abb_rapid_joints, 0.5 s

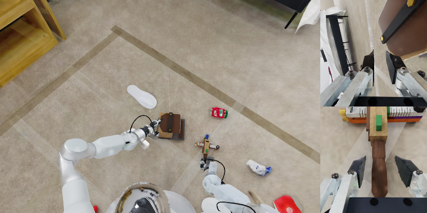R joints -56 34 -29 87 78 6 31, 379 -375 39, 61 -11 -78, -19 -98 -1, 47. L joints -7 -67 90 -71 8 10 -19, 603 -68 203, 62 -65 -43, -26 35 -90, 19. Camera 80 -30 1531, 43 -2 -90, -1 -100 2
T_ROB_R: MoveAbsJ [-56.0,33.7,-29.2,86.9,78.1,5.9,31.3], vmax, fine, tool0;
T_ROB_R: g_MoveTo 47.1;
T_ROB_L: MoveAbsJ [-7.4,-66.6,90.4,-70.9,8.1,9.6,-19.0], vmax, fine, tool0;
T_ROB_L: g_MoveTo 18.7;

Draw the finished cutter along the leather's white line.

T_ROB_R: MoveAbsJ [-60.1,21.5,-27.2,105.0,81.8,7.1,37.9], vmax, fine, tool0;
T_ROB_R: g_MoveTo 48.0;
T_ROB_L: g_MoveTo 18.6;
